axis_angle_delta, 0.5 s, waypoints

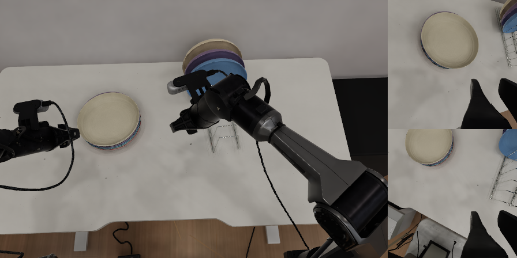R 316 -37 302, 21 28 -94, 44 -88 -16, 29. L 321 273 245, 45 -37 -81, -8 -92 38, 29. Camera -9 -33 994, 41 -1 -91, -4 -100 -1

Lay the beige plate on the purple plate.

right position: 0.0 0.0 0.0; rotation: 0.61 -0.79 -0.02 0.2; gripper: 3.0
left position: -0.5 -0.9 1.7; rotation: -0.16 -0.69 -0.70 2.1; gripper: 3.0
